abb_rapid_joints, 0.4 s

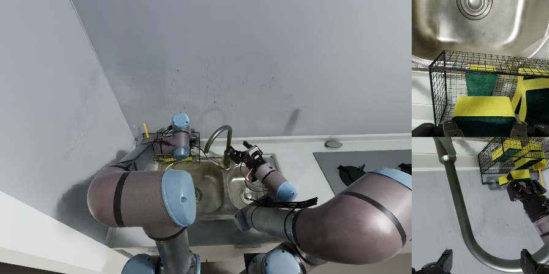R joints -62 -91 -152 57 91 16, 468 -142 308, 88 47 -10, -43 87 26, 88. L joints -90 -104 -110 -36 92 -3, 614 121 141, 35 4 -94, -8 100 2, 56. Camera -62 7 957, 67 -1 -75, -2 -100 -1
T_ROB_R: MoveAbsJ [-62.3,-91.4,-152.2,57.2,90.7,15.8], vmax, fine, tool0;
T_ROB_R: g_MoveTo 87.6;
T_ROB_L: MoveAbsJ [-89.6,-104.3,-109.9,-36.1,92.5,-2.8], vmax, fine, tool0;
T_ROB_L: g_MoveTo 56.2;

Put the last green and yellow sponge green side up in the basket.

T_ROB_R: MoveAbsJ [-62.5,-91.5,-152.1,57.2,91.0,15.6], vmax, fine, tool0;
T_ROB_L: MoveAbsJ [-89.5,-104.7,-110.3,-35.1,92.5,-2.6], vmax, fine, tool0;
T_ROB_L: g_MoveTo 16.0;
